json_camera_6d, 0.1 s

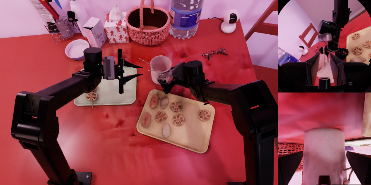R 124 -82 868, -59 -27 76, -69 65 -31, 87. L 4 -84 720, 99 -4 11, 2 99 13, 23. Camera 778, -9 -49 -87
{"right": {"position": [0.124, -0.082, 0.868], "rotation": [0.408, 0.708, 0.576, -0.694, 0.651, -0.308], "gripper": 0.087}, "left": {"position": [0.004, -0.084, 0.720], "rotation": [0.112, 0.127, -0.986, 0.023, 0.991, 0.130], "gripper": 0.023}}

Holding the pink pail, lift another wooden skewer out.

{"right": {"position": [0.124, -0.081, 0.868], "rotation": [0.408, 0.708, 0.576, -0.694, 0.651, -0.308], "gripper": 0.088}, "left": {"position": [0.004, -0.086, 0.722], "rotation": [0.125, 0.119, -0.985, 0.035, 0.992, 0.125], "gripper": 0.024}}
